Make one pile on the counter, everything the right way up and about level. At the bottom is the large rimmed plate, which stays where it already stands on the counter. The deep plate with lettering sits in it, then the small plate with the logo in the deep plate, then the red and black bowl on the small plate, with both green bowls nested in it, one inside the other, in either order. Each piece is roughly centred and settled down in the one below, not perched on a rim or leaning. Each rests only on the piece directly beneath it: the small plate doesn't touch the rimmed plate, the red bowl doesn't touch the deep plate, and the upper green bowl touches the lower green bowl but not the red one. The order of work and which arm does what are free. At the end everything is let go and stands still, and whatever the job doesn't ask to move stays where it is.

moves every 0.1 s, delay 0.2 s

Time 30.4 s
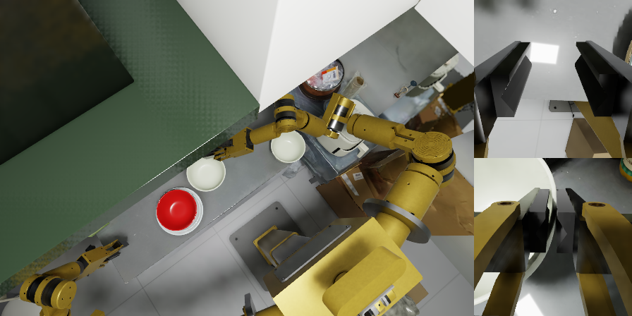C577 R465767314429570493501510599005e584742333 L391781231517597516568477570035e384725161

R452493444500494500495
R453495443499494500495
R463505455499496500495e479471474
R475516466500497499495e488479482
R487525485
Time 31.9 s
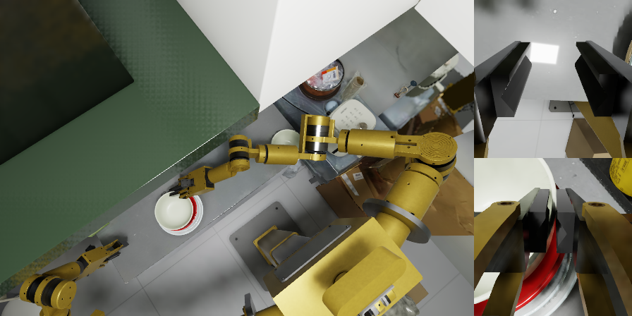C577 R436782284430570486490510599006e568729312 L391781231517597516568477570035e384725161

hold
hold
hold
hold
R506494501
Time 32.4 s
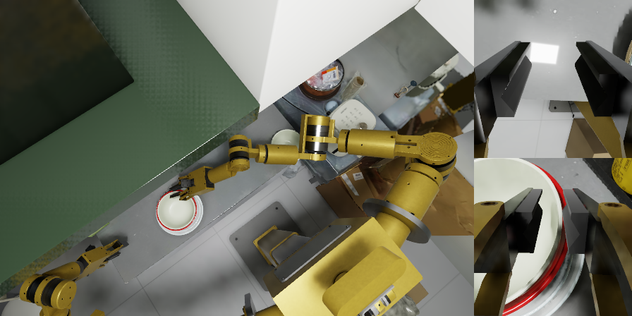C577 R436782283430570485489511599016e568729313 L391781231517597516568477570035e384725161

R511487502
R523485510500500499519
R534485516500499499519
R544493527500498500512
R554504536500498498500e535521552
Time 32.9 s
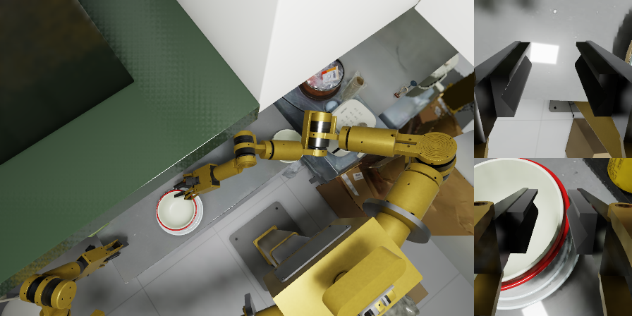C577 R446775286431571484488511599033e573733321 L391781231517597516568477570035e384725161

R557509541500498498500e541519553
R557507543500498499500
R558510544500498499500
R558508542500498500500
R559510542499499500500
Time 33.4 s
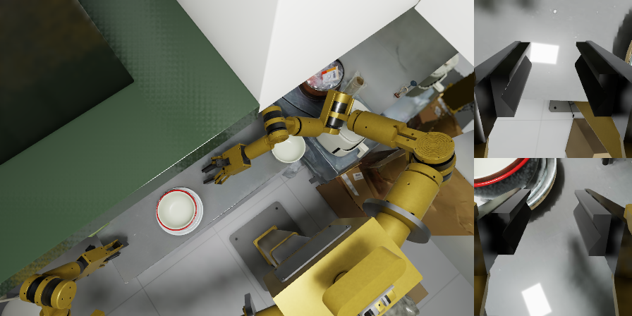C577 R475777302434572478482514598034e594742344 L391781231517597516568477570035e384725161

R560510542499498501500
R560510542
R561512543500500500500
R561510541501499501500
R562512543501501501500
